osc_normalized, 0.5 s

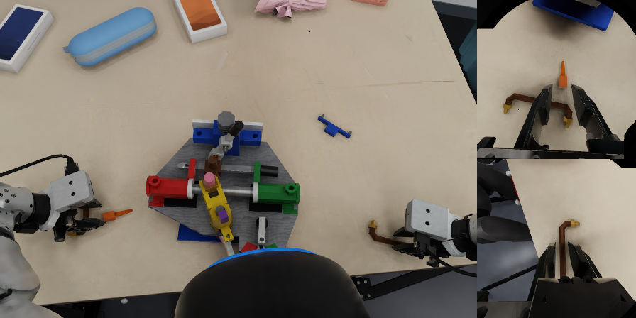R 196 -275 23, 21 56 -80, 93 -37 -1, 20. L 303 243 28, 15 -58 -80, -97 -24 -1, 31. Camera 37 23 696, 46 -5 -89, -11 -99 0

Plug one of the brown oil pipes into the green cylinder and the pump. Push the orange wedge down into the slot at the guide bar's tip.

[0.015, 0.041, -0.058, 0.001, -0.006, 0.000, 1.00, 0.010, -0.044, -0.061, -0.001, -0.005, -0.006, 1.00]
